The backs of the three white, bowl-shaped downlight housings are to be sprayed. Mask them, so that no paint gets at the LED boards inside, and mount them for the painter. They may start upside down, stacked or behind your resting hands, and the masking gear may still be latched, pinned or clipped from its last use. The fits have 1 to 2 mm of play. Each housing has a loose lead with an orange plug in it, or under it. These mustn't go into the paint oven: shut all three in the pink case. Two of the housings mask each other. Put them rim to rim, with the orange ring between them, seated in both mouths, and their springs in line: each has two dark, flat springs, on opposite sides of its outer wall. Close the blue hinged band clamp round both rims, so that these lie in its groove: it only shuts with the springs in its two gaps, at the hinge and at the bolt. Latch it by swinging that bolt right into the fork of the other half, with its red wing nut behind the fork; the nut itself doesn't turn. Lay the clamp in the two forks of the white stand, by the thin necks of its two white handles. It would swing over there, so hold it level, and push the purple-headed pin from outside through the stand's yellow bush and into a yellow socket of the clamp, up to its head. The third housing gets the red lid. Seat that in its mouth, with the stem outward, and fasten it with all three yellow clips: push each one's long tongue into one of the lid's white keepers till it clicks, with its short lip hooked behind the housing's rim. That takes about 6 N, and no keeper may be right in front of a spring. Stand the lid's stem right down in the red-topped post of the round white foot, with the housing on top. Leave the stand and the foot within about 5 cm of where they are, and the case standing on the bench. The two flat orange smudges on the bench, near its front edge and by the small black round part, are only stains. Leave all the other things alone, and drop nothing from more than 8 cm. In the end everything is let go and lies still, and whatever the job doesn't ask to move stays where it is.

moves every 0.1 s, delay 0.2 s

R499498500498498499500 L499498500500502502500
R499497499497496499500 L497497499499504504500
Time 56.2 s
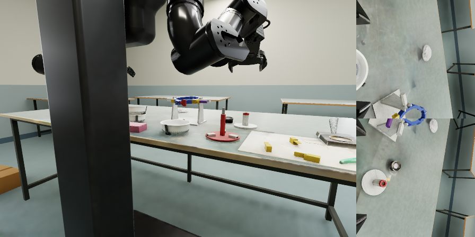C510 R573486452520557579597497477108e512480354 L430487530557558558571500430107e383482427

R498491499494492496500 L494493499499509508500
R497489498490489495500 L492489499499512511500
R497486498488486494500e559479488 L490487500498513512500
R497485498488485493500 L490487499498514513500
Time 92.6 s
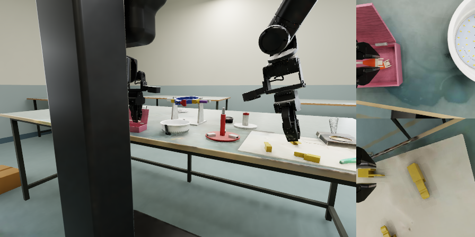C510 R589540380517597482570501572025e577411354 L449543469500600500462500408012e378474466

L502499501
hold
hold
hold
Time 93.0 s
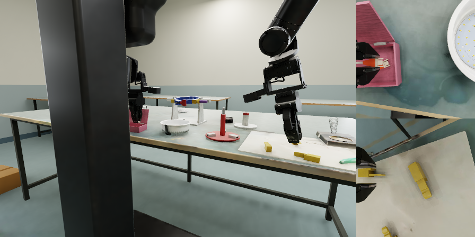C510 R589541380518597482570500571025e576412353 L449543469501600500462500408012e378474465

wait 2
R501503500 L500502500
R501506499 L500504499
R502512496 L500509498500499500490
R503515495 L500511498
R502513495 L500509498
R502510496 L500507498
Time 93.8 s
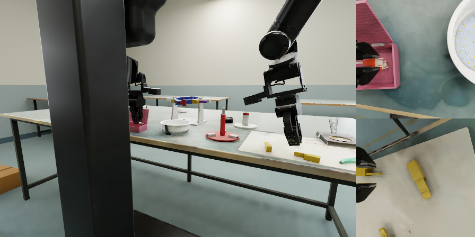C510 R590545380518597483570500572025e575415352 L449546469501600500462501407012e378475464

R502509497 L500505498
R501509497 L500504498
R501507498 L500504498e503500503
R501506498 L500504498e503500504
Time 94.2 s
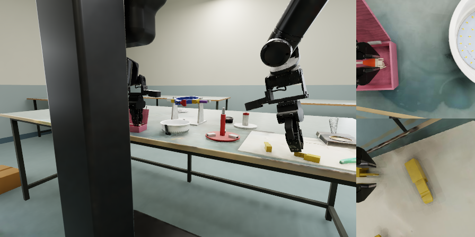C510 R590548378518597483570500571025e574420349 L449547468501600500462501407012e378475463

R502504498
R501504499
R501505498 L500501500
R501505498
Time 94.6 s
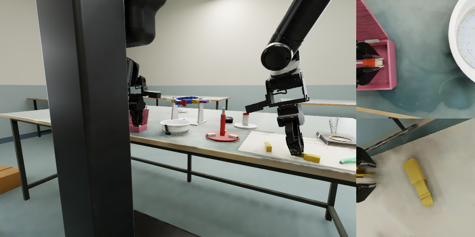C510 R591551378518597483570500571025e573423348 L449548468501600500462500407012e379475464

R501503498499500501475 L500501500500500501514
R501501500499500500475 L500501500500500501508
R500501499500500500484 L501500500500500500505
hold
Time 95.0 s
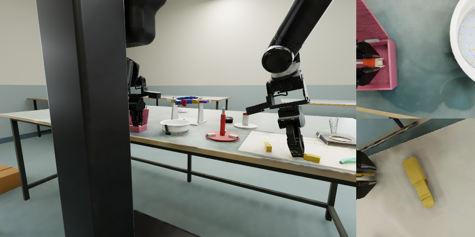C510 R591551378518597482570500571004e572424348 L449549468500600500462500407020e379475464

hold
hold
R499501499
hold
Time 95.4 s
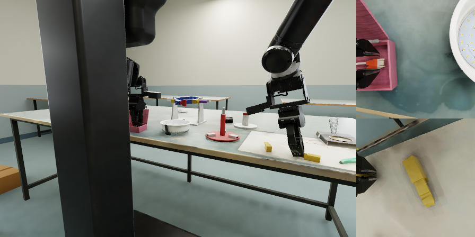C510 R591551378518597482570500572004e573422348 L449549468500600500463500407019e379475465

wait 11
R497495500 L500495500
R496489501500499501497 L500489500
R488480509502494503497 L498479498499501499500
R481474516505491505497 L497471497499503498500
R475476518505489506497 L496473493499505497517
R475481517505488506497 L495479490499506496517
